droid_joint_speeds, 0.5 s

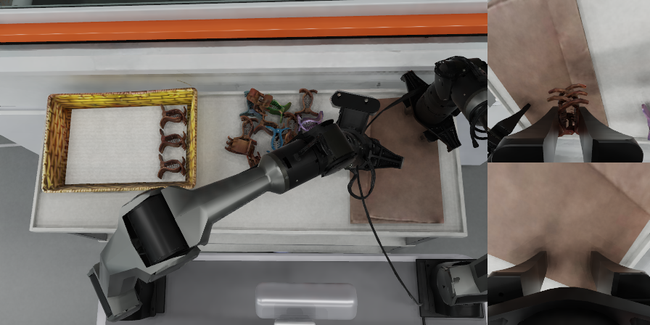R joints 5 103 -57 2 49 67, 310 -270 -60, 4 2 -100, 90 44 4, 51. L joints -61 117 -93 1 46 -43, 235 -144 11, 22 -37 -90, 37 89 -27, 19. Camera 3 0 846, 25 8 -96, -2 -100 -9

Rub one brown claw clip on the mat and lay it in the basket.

[0.00, 0.00, 0.00, 0.00, 0.00, 0.00, 0.42, -0.02, 0.13, 0.17, 0.04, -0.31, -0.03, 1.00]
